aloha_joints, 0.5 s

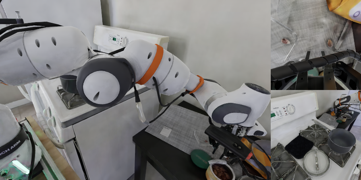R joints -37 78 -12 -42 14 120 -34, 585 -527 -138, 0 1 -100, -23 -97 -1, 28. Camera 65 -474 404, 65 55 -52, 66 -75 2
[-0.644, 1.365, -0.201, -0.738, 0.247, 2.099, -0.585, 0.32]

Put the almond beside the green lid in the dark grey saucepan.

[-0.633, 1.332, -0.202, -0.825, 0.248, 2.150, -0.594, 0.32]
